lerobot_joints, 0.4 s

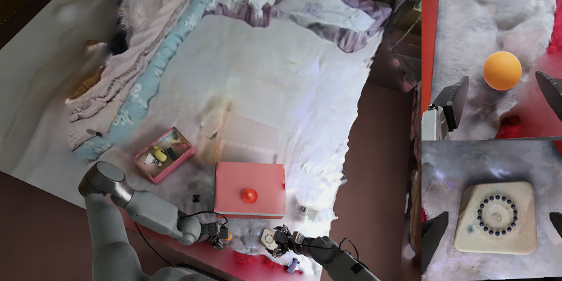R joints 6 28 -87 96 36 -6 -28, 338 -177 16, 4 49 -87, 100 -8 0, 99. L joints -2 -44 93 -117 -66 22 -23, 270 17 34, 21 -45 -87, -91 -42 0, 68. Camera 120 29 1289, 41 17 -90, 38 -93 0
{"right_j1.pos": 6.1, "right_j2.pos": 27.9, "right_j3.pos": -87.3, "right_j4.pos": 96.1, "right_j5.pos": 35.8, "right_j6.pos": -6.2, "right_j7.pos": -27.6, "right_grip.pos": 99, "left_j1.pos": -1.8, "left_j2.pos": -44.1, "left_j3.pos": 92.7, "left_j4.pos": -117.4, "left_j5.pos": -66.3, "left_j6.pos": 22.1, "left_j7.pos": -23.4, "left_grip.pos": 68}

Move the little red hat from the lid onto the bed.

{"right_j1.pos": 10.4, "right_j2.pos": 22.6, "right_j3.pos": -86.4, "right_j4.pos": 102.1, "right_j5.pos": 36.1, "right_j6.pos": -10.6, "right_j7.pos": -30.6, "right_grip.pos": 92, "left_j1.pos": -5.3, "left_j2.pos": -40.1, "left_j3.pos": 94.4, "left_j4.pos": -127.2, "left_j5.pos": -61.7, "left_j6.pos": 27.3, "left_j7.pos": -30.2, "left_grip.pos": 64}
